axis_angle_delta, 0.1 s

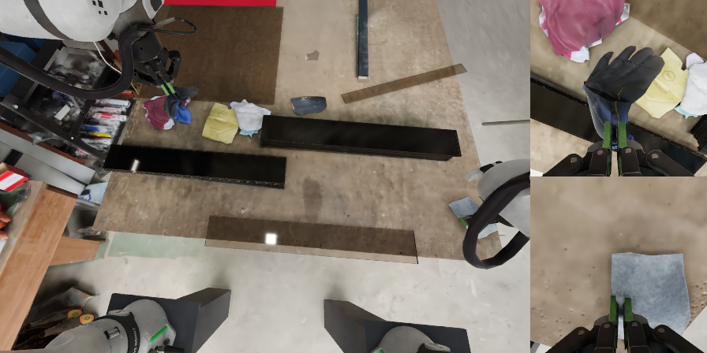R 343 -522 20, -1 0 -100, 44 -90 -1, 9. L 597 310 204, 0 0 -100, 48 -88 0, 9. Camera 188 0 675, 35 7 -93, 8 -100 -4

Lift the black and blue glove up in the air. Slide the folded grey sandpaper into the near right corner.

right position: 0.0 0.2 0.2; rotation: 0.50 -0.87 -0.03 0.2; gripper: 0.0
left position: 0.0 0.0 0.9; rotation: -0.06 0.01 -1.00 0.1; gripper: 0.0
